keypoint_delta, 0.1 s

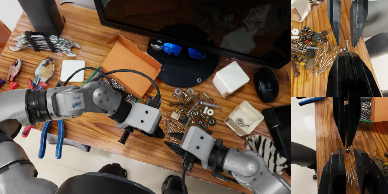R 57 579 69, -78 51 37, 43 1 90, 15. L 33 581 81, 75 56 -36, -43 -1 -90, 1. Camera 669, 0 96 28, 100 0 0

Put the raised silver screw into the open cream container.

R499499499505498512492498486 L500500500502500504498500496
